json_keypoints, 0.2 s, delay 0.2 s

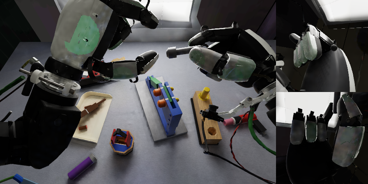R 399 -68 297, 12 67 73, -99 8 9, 10, tips 47 89 67, 47 54 69, 23 73 8, 36 71 -7, 49 71 -22. L 402 11 316, 14 -98 -15, 61 -4 80, 34, tips 27 -103 76, 27 -41 79, 18 -73 13, 35 -70 1, 50 -70 -13. Camera 166 30 500, 57 2 -82, -2 -100 -4
{"right": {"points": [384.4, -148.0, 208.9, 413.4, -68.9, 295.7, 384.0, -66.6, 298.3], "thumb": [46.9, 89.0, 66.9], "index": [46.9, 53.8, 69.4], "middle": [23.2, 72.7, 8.4], "ring": [36.3, 71.4, -7.3], "little": [49.0, 71.2, -21.7]}, "left": {"points": [385.7, 128.3, 334.5, 418.8, 9.9, 337.6, 385.9, 12.0, 294.4], "thumb": [27.0, -103.5, 76.5], "index": [27.4, -41.3, 79.5], "middle": [17.8, -73.2, 12.6], "ring": [34.7, -70.1, 1.2], "little": [50.4, -70.4, -13.2]}}

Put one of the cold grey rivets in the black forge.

{"right": {"points": [387.5, -137.6, 210.6, 413.4, -64.9, 303.0, 393.6, -63.4, 305.2], "thumb": [46.9, 89.2, 67.0], "index": [46.9, 53.7, 69.5]}, "left": {"points": [385.4, 128.4, 334.4, 420.3, 9.8, 339.8, 384.0, 12.2, 292.1], "thumb": [27.0, -103.3, 76.4]}}
